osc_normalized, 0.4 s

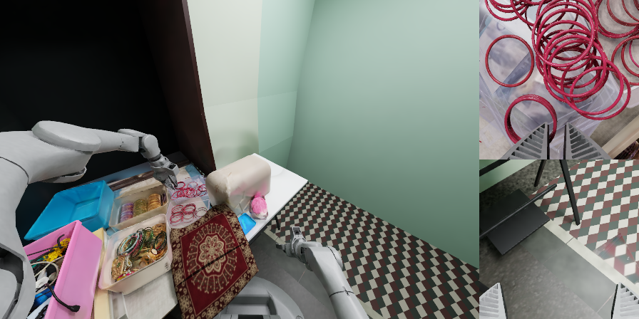R 430 -236 -200, 48 -2 -88, 0 -100 2, 119. L 631 440 71, 16 -4 -99, -94 29 -17, 16. Base. Camera 48 26 651, 84 2 -55, 1 -100 -2

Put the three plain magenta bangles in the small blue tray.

[0.000, 0.000, 0.000, 0.000, 0.000, 0.000, -0.98, -0.002, -0.004, -0.023, 0.000, 0.000, 0.000, 0.69, 0.000, 0.000, 0.000]
